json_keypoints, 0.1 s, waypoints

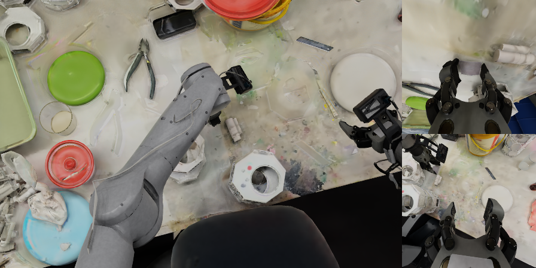R 369 -336 207, 66 39 -64, 50 -87 -1, 69. L 465 -27 13, 3 -4 -100, -93 -36 -1, 46. Camera 190 33 1286, 17 -3 -99, -15 -99 0
{"right": {"points": [289.4, -382.6, 283.9, 346.6, -297.6, 207.1, 391.2, -374.9, 206.5]}, "left": {"points": [461.3, -21.7, 132.6, 434.2, -38.9, 12.3, 496.0, -15.1, 13.2]}}

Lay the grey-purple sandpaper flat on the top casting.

{"right": {"points": [289.9, -383.1, 284.3, 346.9, -297.9, 207.5, 391.9, -375.4, 207.3]}, "left": {"points": [462.3, -19.8, 133.8, 439.2, -35.7, 13.7, 492.1, -15.1, 14.2]}}
